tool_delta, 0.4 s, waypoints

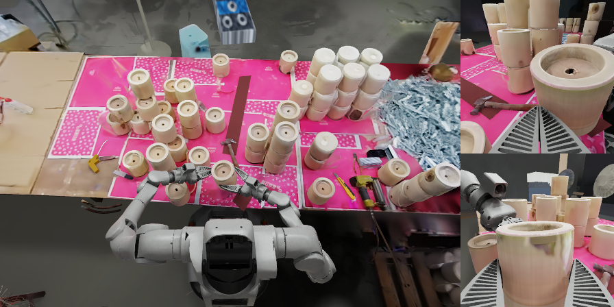R -8 1332 569, -80 29 52, 55 -1 84, 117. L -90 1350 614, 83 44 35, 38 2 -93, 0. Camera 1525, 0 88 47, 100 0 0

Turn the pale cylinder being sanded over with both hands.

R520503492500504501496 L514513507502512497500
